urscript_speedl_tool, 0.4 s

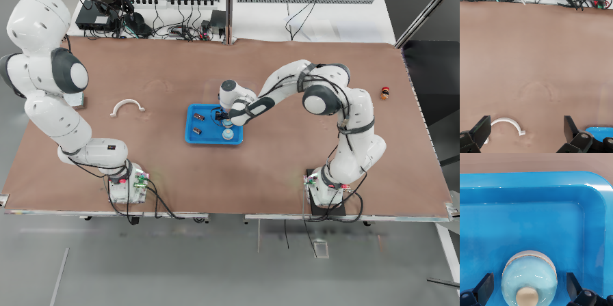R 6 1158 651, 0 100 0, 100 0 -2, 84. L -488 733 954, 5 99 12, 100 -5 3, 84. Camera 1170, 1 93 37, 100 -1 0

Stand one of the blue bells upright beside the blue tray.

speedl(in_tool([0.002, -0.001, -0.001, 0.00, 0.00, 0.00]), a=5) # right
rq_move(12) # right
speedl(in_tool([0.000, 0.000, 0.000, 0.00, 0.00, 0.00]), a=5) # left
rq_move(0) # left
